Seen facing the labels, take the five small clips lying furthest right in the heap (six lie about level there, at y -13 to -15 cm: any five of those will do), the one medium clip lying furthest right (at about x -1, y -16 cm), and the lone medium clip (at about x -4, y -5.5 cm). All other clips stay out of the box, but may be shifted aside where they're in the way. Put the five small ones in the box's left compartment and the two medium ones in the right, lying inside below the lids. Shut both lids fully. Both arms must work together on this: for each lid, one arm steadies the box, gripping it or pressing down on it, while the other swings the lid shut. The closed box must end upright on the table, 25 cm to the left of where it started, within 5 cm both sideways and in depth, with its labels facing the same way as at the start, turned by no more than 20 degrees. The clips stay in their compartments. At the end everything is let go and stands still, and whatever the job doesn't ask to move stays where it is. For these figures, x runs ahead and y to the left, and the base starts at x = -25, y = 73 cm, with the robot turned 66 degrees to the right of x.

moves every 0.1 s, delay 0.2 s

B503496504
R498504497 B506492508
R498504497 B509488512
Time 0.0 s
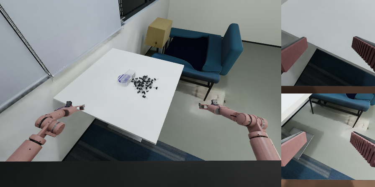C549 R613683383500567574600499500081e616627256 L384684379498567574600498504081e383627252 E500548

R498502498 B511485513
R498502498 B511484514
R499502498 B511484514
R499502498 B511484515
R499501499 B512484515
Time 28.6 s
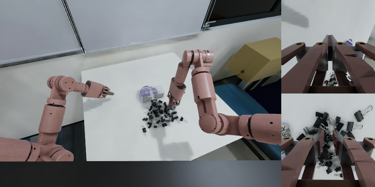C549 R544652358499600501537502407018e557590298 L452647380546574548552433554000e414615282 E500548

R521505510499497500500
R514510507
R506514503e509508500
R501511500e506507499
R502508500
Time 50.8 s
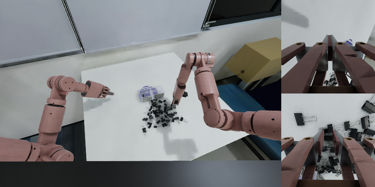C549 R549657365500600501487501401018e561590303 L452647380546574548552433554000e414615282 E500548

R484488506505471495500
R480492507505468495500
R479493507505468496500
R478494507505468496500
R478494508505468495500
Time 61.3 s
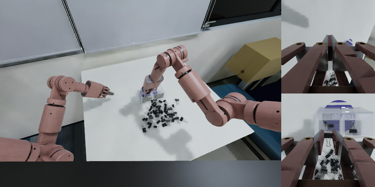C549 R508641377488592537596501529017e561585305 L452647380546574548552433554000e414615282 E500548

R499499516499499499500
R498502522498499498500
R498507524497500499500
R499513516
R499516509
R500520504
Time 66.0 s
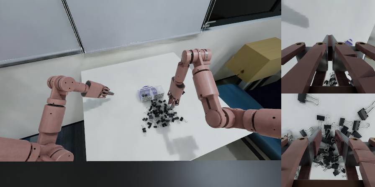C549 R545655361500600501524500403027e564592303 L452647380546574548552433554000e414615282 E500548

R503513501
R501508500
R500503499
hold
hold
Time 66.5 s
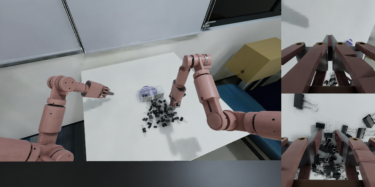C549 R548660362501600501524501403027e566594302 L452647380546574548552433554000e414615282 E500548

hold
R500503501
R499505501500500501500
R500506500
R500506500
R500504500499500500484
R500501500499500500484
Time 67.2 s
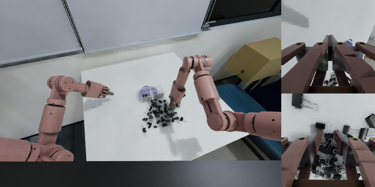C549 R547662362500600501524501403027e566595302 L452647380546574548552433554000e414615282 E500548

R500500500500500500490
R500500500501500500495
R500501500500500500495
R500501500500500500495
R500500500500500500505
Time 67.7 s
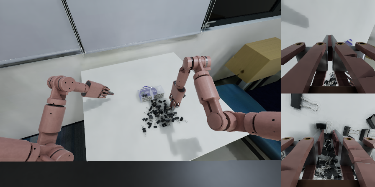C549 R547663362500600500524500403018e566595302 L452647380546574548552433554000e414615282 E500548

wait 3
R501492500
R503483501
R497477503502495499500
R491474505503490499500
R480481508505478497500
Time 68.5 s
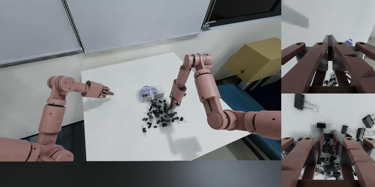C549 R548657363500600501527501404018e566593303 L452647380546574548552433554000e414615282 E500548

R472488510508468495500
R469490510509465495500
R469491511509465495500
R468491510508466495500
R468491510508466495500
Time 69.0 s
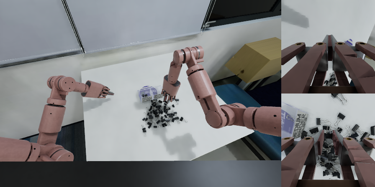C549 R534650368504599516574508433018e563590303 L452647380546574548552433554000e414615282 E500548

R469491511509466496500
R469491510509466496500
R469491510508466495500
R469491511508466495500
R474492509508471496500
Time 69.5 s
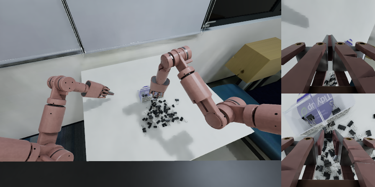C549 R516645373496595532600506495017e562589303 L452647380546574548552433554000e414615282 E500548

R479494507506476496500
R489497504503488498500
R498499502
R500500500
hold
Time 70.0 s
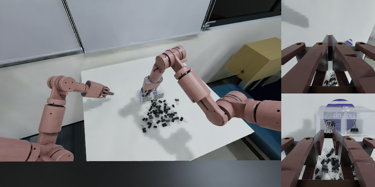C549 R507642376488592537596500530017e562585305 L452647380546574548552433554000e414615282 E500548

hold
R498501510499500499500
R495501520497500499500
R495508519
R496516515499499499500
R498522508
R499522503
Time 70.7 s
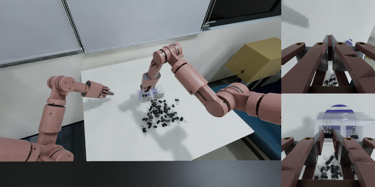C549 R506647383490593535596500529017e560579308 L452647380546574548552433554000e414615282 E500548

R500523500
R500521501
R500511500499500500514
R500502499499500500511
R500500500500500500507
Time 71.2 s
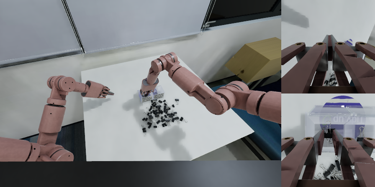C548 R505656385490594534596500530020e559576309 L452647380546574548552433554000e414615282 E500548

hold
hold
hold
hold
hold
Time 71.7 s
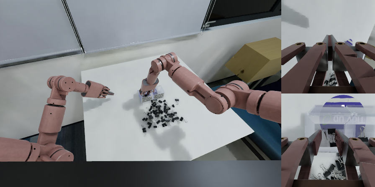C548 R505656385490593534596500529027e559576309 L452647380546574548552433554000e414615282 E500548

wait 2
R500490498
R501480496
R502471492
R504467488
R506477482498516502500
R508488476495531504500
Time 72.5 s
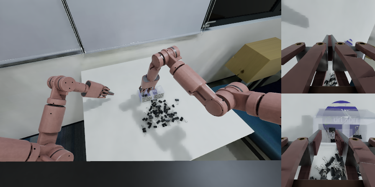C549 R505644381489593534595500530027e559579308 L452647380546574548552433554000e414615282 E500548

R513497476493532505500
R518502480493532505500
R524507487493533504500
R528509493494533504500
R531510495494533505500
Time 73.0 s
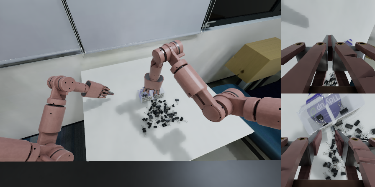C549 R515643371500597526595508469027e558581305 L452647380546574548552433554000e414615282 E500548

R533511496493533505500
R533512496493534504500
R532511496493534504500
R532511495493533505500
R532511496493533505500
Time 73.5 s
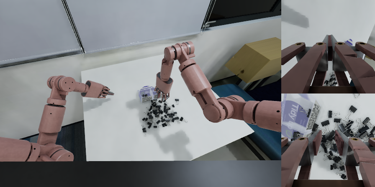C549 R532648368503599511555508417027e560584306 L452647380546574548552433554000e414615282 E500548

R528510496494528504500
R523507497495523503500
R512504499498512501500
R503501500
hold
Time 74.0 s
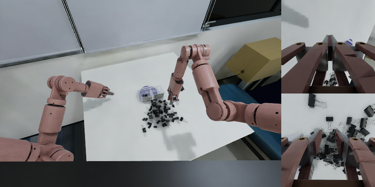C549 R545652367500600501512501401027e564587307 L452647380546574548552433554000e414615282 E500548

hold
hold
R506506501499499500505
R512511501499498500505
R514514500500498500500
R513516500500498500500
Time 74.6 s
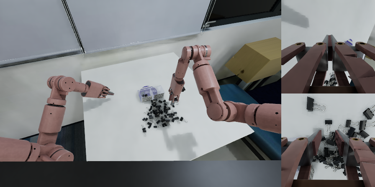C549 R547654366500600500514500401031e565588307 L452647380546574548552433554000e414615282 E500548

R508515500
R503514500
R501510500
R501507500
R500506500
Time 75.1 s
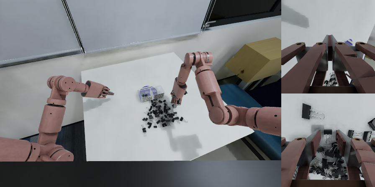C549 R550661366500600500516500401031e568592306 L452647380546574548552433554000e414615282 E500548

R500506499
R500503500500500500480
R500501500500500500480
R500500500500500500487
R500500500500500500495
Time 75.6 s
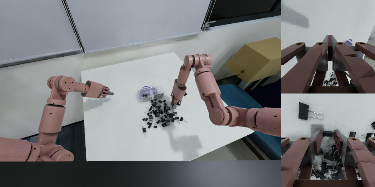C549 R551663366500600500516500401017e568592306 L452647380546574548552433554000e414615282 E500548

R500500500500500500495
R500500500500500500495
R500500500500500500505
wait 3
R499490500
R498479500
R492476503502492500500
R486477505504483498500
R479483507506474496500
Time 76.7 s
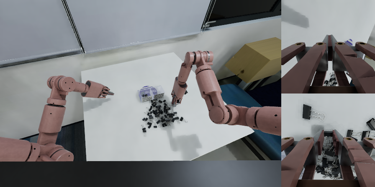C549 R550657367500600501520501402017e567591307 L452647380546574548552433554000e414615282 E500548

R474488508507467496500
R471490508507465496500
R470490508507465495500
R470491508507465495500
R470491508508465496500
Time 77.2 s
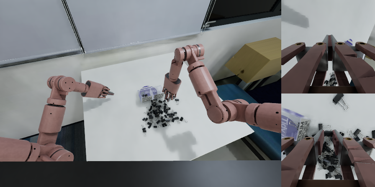C549 R536650371504599514573507432017e565588306 L452647380546574548552433554000e414615282 E500548

R471491508508465496500
R471491507507466496500
R471491508507466495500
R470491508508465495500
R474492507507470496500
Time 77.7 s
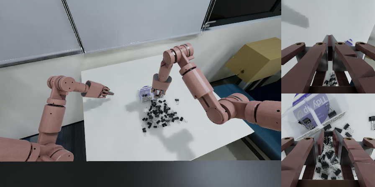C549 R520645375497596529600505494017e564587306 L452647380546574548552433554000e414615282 E500548

R479494506505475497500
R489497503502487498500
R498499501
hold
hold
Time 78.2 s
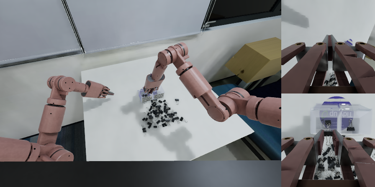C549 R510642377490594533595500530017e564584307 L452647380546574548552433554000e414615282 E500548

hold
R498499508
R496498515501500501500
R494501520
R494506523
R496512516
